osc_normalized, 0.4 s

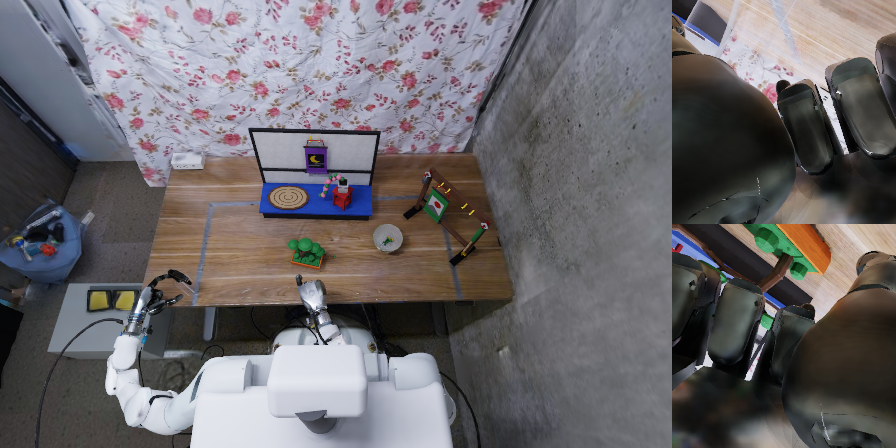R 356 77 98, 49 29 -82, -84 -9 -53, 48, tips -3 -142 241, -1 -202 242, 9 -149 145, 31 -152 139, 49 -153 126. L 359 555 77, 48 -77 -41, 82 57 -10, 82, tips -43 126 229, -44 223 226, -17 159 128, 3 162 122, 21 171 111. Camera -80 -21 1379, 48 -2 -88, -2 -100 1

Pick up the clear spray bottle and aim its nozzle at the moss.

[0.000, 0.000, 0.000, 0.000, 0.000, 0.000, -0.07, 0.000, 0.000, 0.000, 0.000, 0.000, 0.000, 0.000, 0.000, 0.000, 0.000, 0.000, 0.000, 0.000, 0.000, 0.000, 0.081, -0.136, -0.073, 0.000, 0.000, 0.000, -0.78, 0.000, 0.000, 0.000, 0.000, 0.000, 0.000, 0.000, 0.000, 0.000, 0.000, 0.000, 0.000, 0.000, 0.000, 0.000]
